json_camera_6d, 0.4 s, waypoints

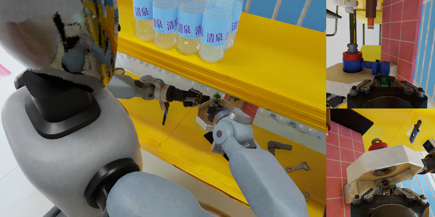R 198 -12 937, 6 -28 96, -95 -30 -3, 14. L 197 -24 985, 89 20 -41, 44 -63 64, 15. Camera 924, 0 -70 -71
{"right": {"position": [0.198, -0.012, 0.937], "rotation": [-0.300, 0.912, 0.279, -0.952, -0.303, -0.032], "gripper": 0.014}, "left": {"position": [0.197, -0.024, 0.985], "rotation": [0.128, 0.749, 0.651, 0.439, -0.631, 0.640], "gripper": 0.015}}

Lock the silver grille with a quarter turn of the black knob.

{"right": {"position": [0.200, -0.011, 0.938], "rotation": [-0.501, 0.827, 0.254, -0.864, -0.459, -0.208], "gripper": 0.000}, "left": {"position": [0.197, -0.024, 0.985], "rotation": [0.126, 0.748, 0.651, 0.439, -0.631, 0.640], "gripper": 0.000}}
